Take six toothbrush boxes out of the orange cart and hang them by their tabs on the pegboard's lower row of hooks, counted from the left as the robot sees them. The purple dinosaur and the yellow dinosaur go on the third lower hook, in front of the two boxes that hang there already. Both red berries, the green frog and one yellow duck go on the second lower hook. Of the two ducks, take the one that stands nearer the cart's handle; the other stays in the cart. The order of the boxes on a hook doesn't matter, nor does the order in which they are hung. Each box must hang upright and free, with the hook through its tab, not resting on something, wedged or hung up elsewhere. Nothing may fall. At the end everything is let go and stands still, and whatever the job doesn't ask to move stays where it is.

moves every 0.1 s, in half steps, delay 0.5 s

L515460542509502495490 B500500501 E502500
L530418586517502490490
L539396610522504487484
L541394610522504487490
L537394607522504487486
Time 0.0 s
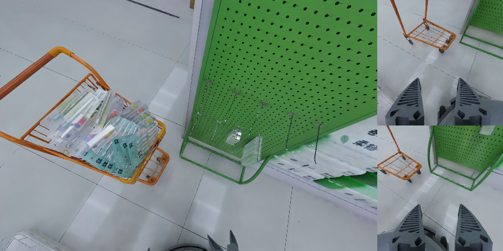C564 R561751201491585551599502514119e569647082 L450754183491587548599504512119e455647067 E500536

L537394609522504487491
L537396609522502487485
L539394610522502487490
L539392608522504487485
L538390605522506489490
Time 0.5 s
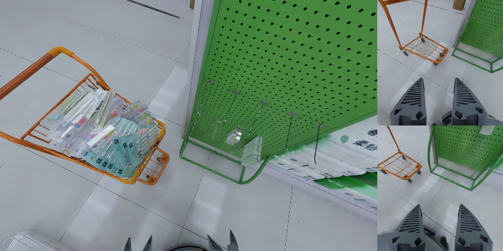C564 R561751201491585551599502514119e569647082 L458734204500580561599494509096e455648073 E500536

L537392593519510494486
L538392581516512498491
L537390563511516505487
L536386555511520509491
L527388540508524517500
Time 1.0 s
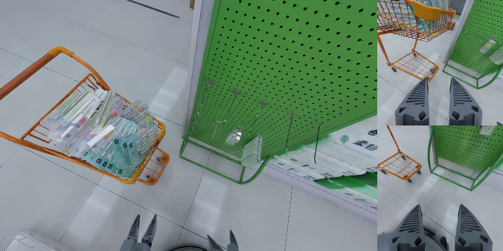C564 R561751201491585551599502514119e569647082 L467708230510567574598482503070e456647086 E500536

L523392525506526521500
L514408514503524523500
L509422507501520522500
L504440502500516518500
L500448500500514516500
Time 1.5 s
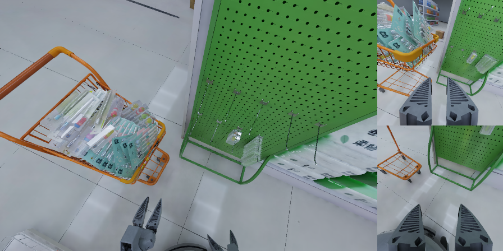C564 R561751201491585551599502514119e569647082 L476684246519559579598483489049e452645099 E500536

L504456497500514516500
L500456496500512518500
L486454496497512522500e398390546
L485450494497512524500e410382547
L478438495499514528500e423370551
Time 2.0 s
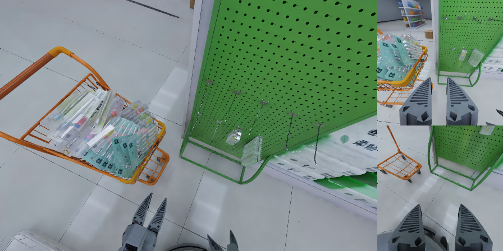C564 R561751201491585551599502514119e569647082 L483663248525562575595501468049e438634115 E500536

L480428500503518529500
L485418504503518527500
L501420494501522526500e468350546
L492408501503522529500
L495398505505522529500
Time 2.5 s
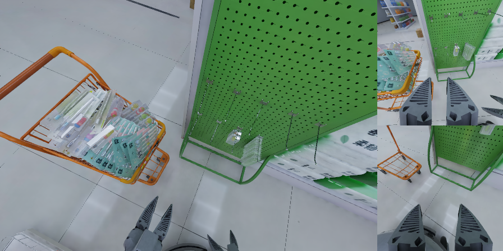C564 R561751201491585551599502514119e569647082 L488655243527568569588512454049e420614124 E500536

L504404497501524528500e511338529
L506398497501524528500
L505414511506512515500
L500452514507502505500
L498494502
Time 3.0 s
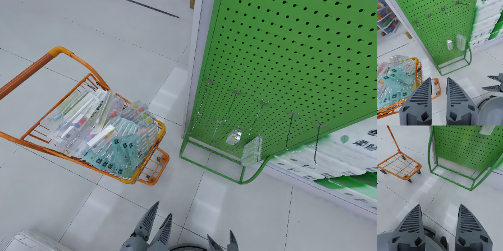C564 R561751201491585551599502514119e569647082 L489641239523575562571530436049e412580135 E500536

hold
hold
hold
hold
B505501501
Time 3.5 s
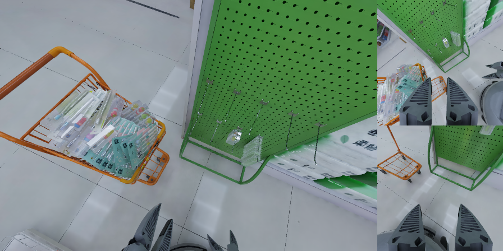C564 R561751201491585551599502514119e569647082 L491626238519578559557540429049e415557140 E500536

B510502501
B514503501
B518504501
B520505501
B521505501
B521505501
B521505501
B521505501
B521506501
B521506501
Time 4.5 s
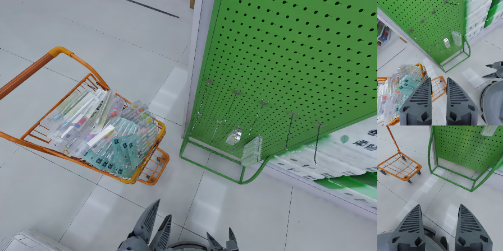C564 R560751205491585551599502514119e568647085 L489627242519578559557540429049e414557143 E500536

B521506502
B521506501
B521505501
B521505501
B521505501
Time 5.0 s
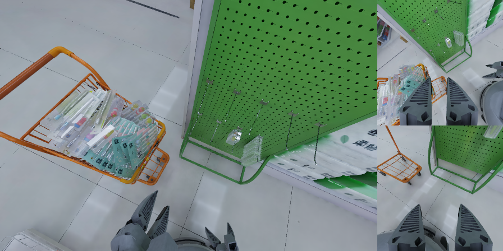C564 R558751211491585551599502514119e566647091 L487627247519578559557540429049e412557148 E500536

B521506501
B521506501
B521506501
B521506502
B521505502
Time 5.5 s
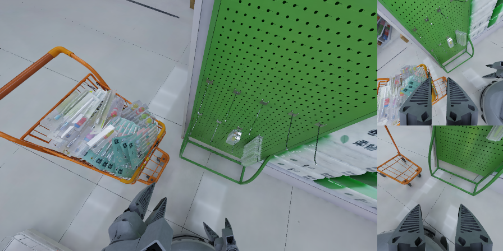C564 R556751216491585551599502514119e565647097 L485627253518578559558540429049e410557154 E500536

B521505501
B521505501
B521506501
B521506501
B521506501
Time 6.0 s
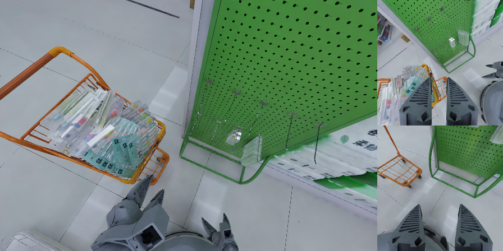C564 R554751222491585551599502514119e563647102 L483627258518578559558540429049e408557159 E500536

B521506501
B521505501
B521505501
B521505501
B521506502
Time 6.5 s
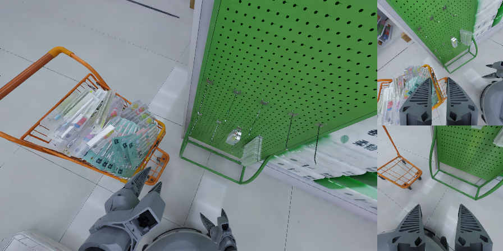C564 R551751228491585551599502515119e561647109 L481627264518578559558540429049e406557165 E500536

B521506501
B521506501
B521506501
B521506501
B521505501
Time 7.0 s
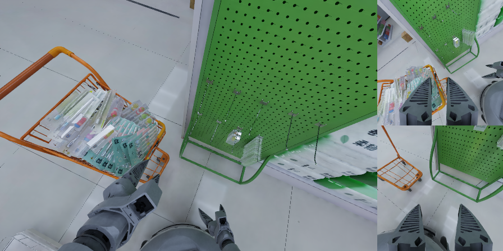C564 R549751233491585551599502515119e559647114 L479627270518578559558540429049e404557170 E500536

B521505502
B521505502
B521505501
B521506501
B521506501
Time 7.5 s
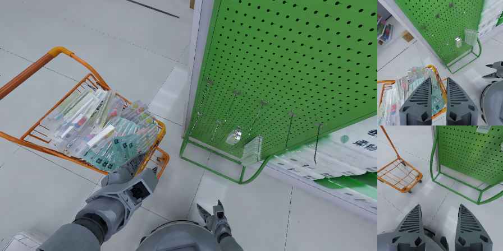C564 R547751240491585551599502515119e557647120 L476627276518578559558540429049e402557176 E500536

B521506501
B521506501
B521506501
B521505501
B521505501
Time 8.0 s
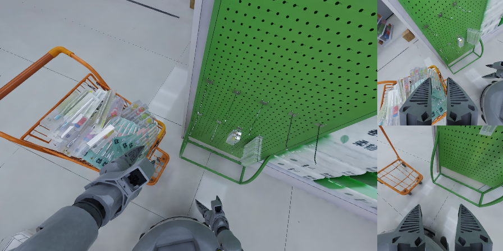C564 R545751246490585551599502515119e555647126 L474627281518578559558540429049e400557181 E500536

B521505502
B521506502
B521506501
B521506501
B521506501
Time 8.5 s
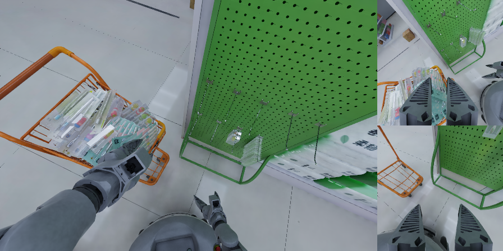C564 R543751251490585551599502515119e553647132 L472627287518578559558540430049e398557187 E500536

B521505501
B521505501
B521505501
B521506502
B521506501
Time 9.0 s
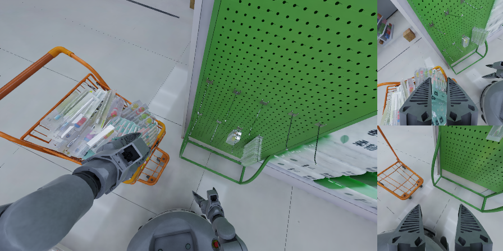C564 R540751257490585551599502516119e551647138 L469627293518578559559540430049e396557192 E500536

B521506501
B521506501
B521505501
B521505501
B521505501
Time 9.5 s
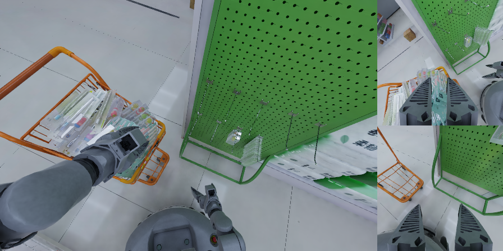C564 R538751262490585551599502516119e549647143 L467627298517578560559540430049e394557197 E500536

B521506501
B521506501
B521506502
B521506502
B521505501
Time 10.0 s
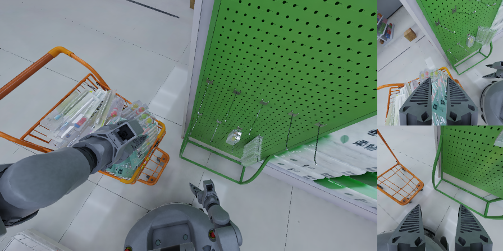C564 R536751269490585551599502516119e547647149 L465627304517578560559540430049e391557203 E500536

B521505501
B521505501
B521505501
B516505501
B511504501
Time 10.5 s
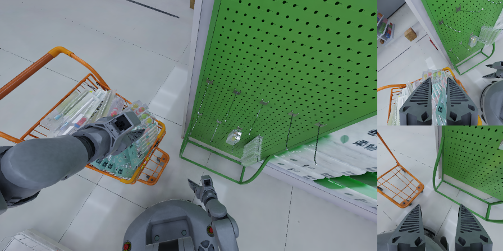C564 R534751274490585551599502516119e545647155 L462627310517578560559540430049e389557209 E500536

B507503501
hold
hold
hold
hold
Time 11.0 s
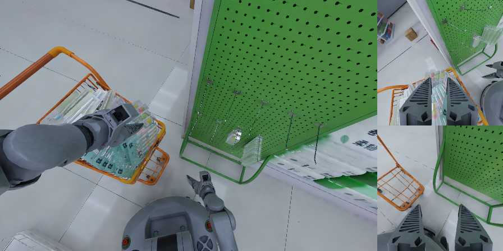C564 R532751280490585551599502516119e543647161 L460627315517578560559540430049e388557214 E500536

L490516529
L479532560
L479530574
L481526574e522476517
L481526574e527478520
L480514582
L482522578
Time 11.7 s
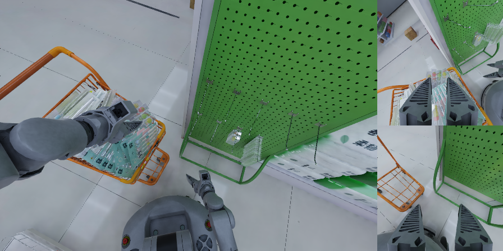C564 R531751281490585551599502517119e543647162 L458630319516579559559540430049e388556216 E500536

L481530574
L491516545
L502502514
L504500503
hold
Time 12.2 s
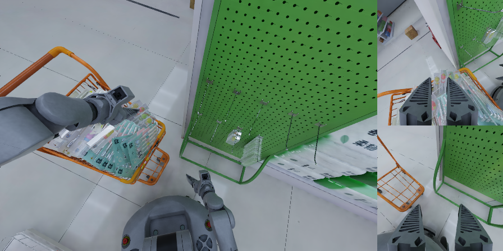C564 R531751281490585551599502517119e543647162 L451639338516579559559540430049e394554221 E500536

hold
hold
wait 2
L502514510498502500483
L505528519498504500483
L509534524500502502476
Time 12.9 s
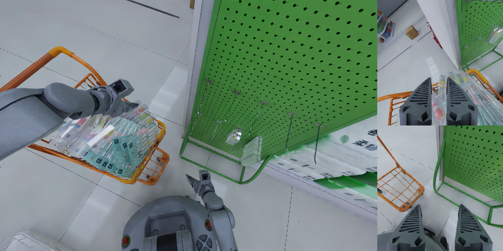C564 R531751281490585551599502517119e543647162 L449642345517579560559540430049e398554224 E500536

L509536524500502502484
L511536524498502500493
L511534524
L511530520
L510528516
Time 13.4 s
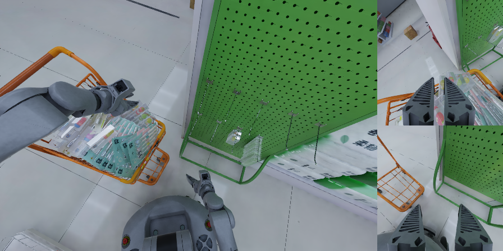C564 R531751281490585551599502517119e543647162 L450645348518579559558540429027e400555226 E500536

L505518509500500500485
L503510505500500500485
L502504502
L500504502
hold
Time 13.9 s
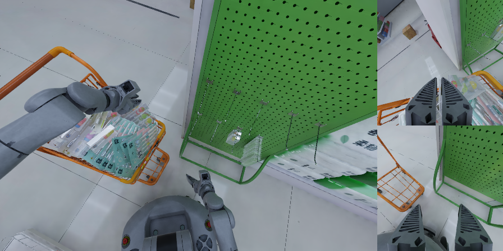C564 R531751281490585551599502517119e543647162 L451653353518579558558540429014e407559230 E500536

hold
hold
hold
R489446506515500510490 L514484502
R476390511532502519491 L529468506
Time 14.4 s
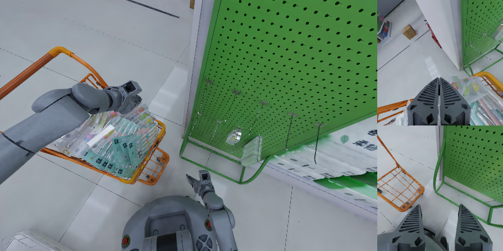C564 R531751281490585551599502517119e543647161 L452655355518579558558540429001e409560231 E500536

R477368507537502522488 L535450507
R473370502535502524492 L536442505
R475370504535502524487 L529422496
R475370506535502524491 L526406486
R473370506535502522487 L530404476500502498498
R471370508535502522492 L533412469501506496498
R462378508531502521500 L546430450500512488498e457484477
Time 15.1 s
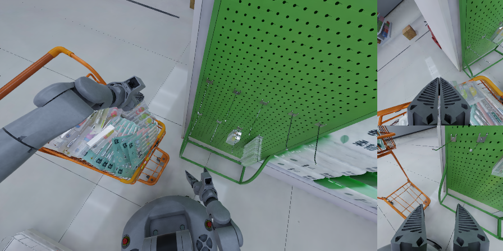C564 R526729284480571568598511518102e545644148 L457649355517579558557540428001e412557232 E500536

R456384509527502520500 L556442438498516484498e442500471
R454386511526500518500 L561474420497520481498
R454388511526500518500 L570488412497524477498
R451388513526500518500 L574498412498526475498
R451388513526502516500e501498496 L572504414498528475498
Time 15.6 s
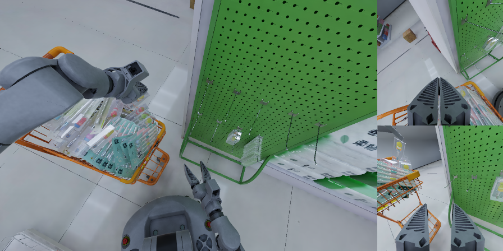C564 R518695287470541586595524522080e544637132 L465628350522579558556538427002e410548229 E500536

R451386515526502516500e504502503 L572516414498528473498
R455388517526500516500 L572524416498528471498
R470424514517500511500 L570534416498528473498
R481456507509500507500 L570536416498528473498
R490480502 L540522450498516484498e485550490
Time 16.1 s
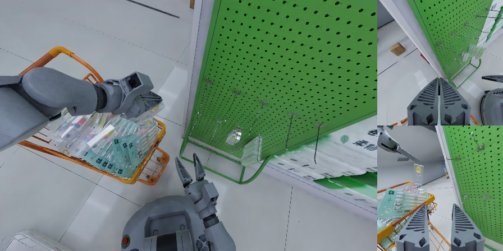C564 R507667290466515593591532528080e540633128 L483622330547573550546528416002e395552221 E500536

R496490501e510504503 L511512483499504496498e495526495
R496496501e512504502 L501506496
R498496502
R498496502
R498496502
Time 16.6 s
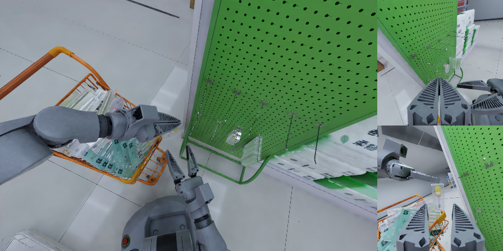C564 R499648293466499594587536532080e539634129 L500628311572560535530519406002e387564216 E500536

hold
hold
hold
hold
R493500517501504494495
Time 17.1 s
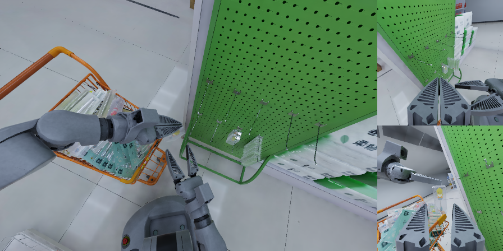C564 R499647293466498594587536532080e540634129 L501629310573559534529518406002e386567215 E500536

R489498535500508488495
R487498543500508486492
R487496545500506488495
R485498544501504494492e502522543
R485500544500502498494e507524546
R491500531500500498460
R493500519500498500460
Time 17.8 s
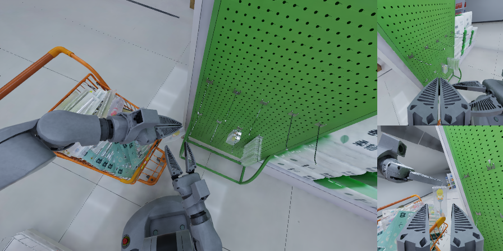C564 R497647297469499595590532529074e539636132 L501629309573559534529518406002e386567215 E500536

R495502509500498500460
R499502506500500498460 L503500496
R500504502498500498460 L505500495
R502504502e510504503 L505500495
Re510504503 L505500495
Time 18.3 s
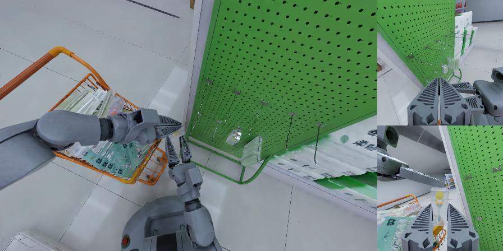C564 R494646307472500596592529527048e538640141 L501629310573559534529518406002e386567215 E500536

L505500495
L505500495
L505500495
L505500495
L505500495
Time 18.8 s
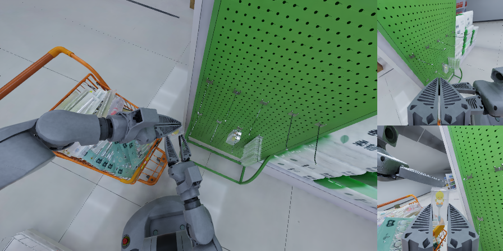C564 R494646308472500596592529527048e538641142 L500629310573559535530519406001e386567215 E500536

L503500496
L503500496
L503500496
L503500496
L503500496
L503500496
L503500496
L503500496
L503500496
hold
L502500498500502498528
L502500498500502498528
L497502504500498500519
L495504507
L495502505
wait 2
L490494498
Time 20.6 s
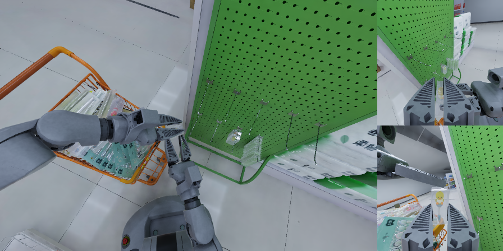C564 R494647308472501596592528527048e539641142 L502629309574559533528518406025e386567215 E500536

L481486493
R521518497 L465474489
R539538496 L452464484
R548560489 L431482514502486510508
R551570486496502499490 L416500544505472519508
R560592477492510497490 L409516567506464525513
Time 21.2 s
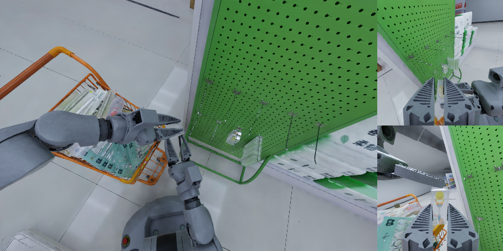C564 R494647308472501596592528527048e539641142 L500628309573559534529518406028e385566214 E500536

R567610470489514494490 L407528579506460527510
R574620465487518492490 L416536574506464525511e518514525
R574618465487518492490 L423542569505468523508e522522530
R566614468483522491490 L427556564503472519505
R561608469481526489490 L432554558503478517500
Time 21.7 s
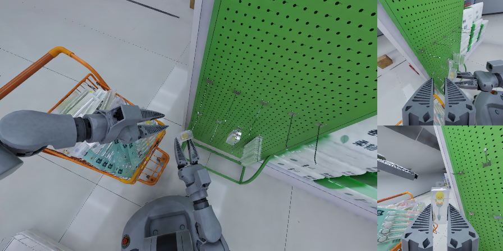C564 R504656307473501596592528526048e542641141 L486625311565563542537522410034e381562209 E500536

R555606470474536484490 L442550548502484512500
R553612472467546481490e447494516 L453544543501486508500
R529602480462550482490e437500543 L474526526501492504500
R524588490463552478490 L493508509
R512560512476534486490
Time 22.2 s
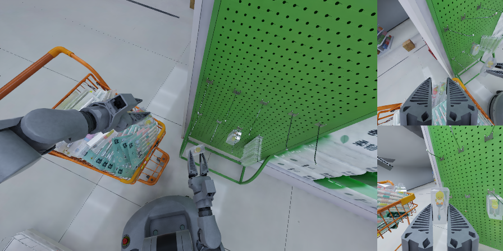C564 R523687299492515599597523505048e539639138 L463635332533571562557538427048e385564214 E500536

R500542528486516496490e487518571
R517532537494508497490e519526560
R513524547
R505510531
R502502512
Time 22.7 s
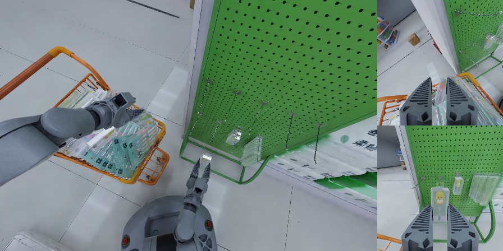C564 R536712293536540584592500461048e526638147 L455642338524572565561541432048e388567217 E500536

hold
hold
hold
hold
hold
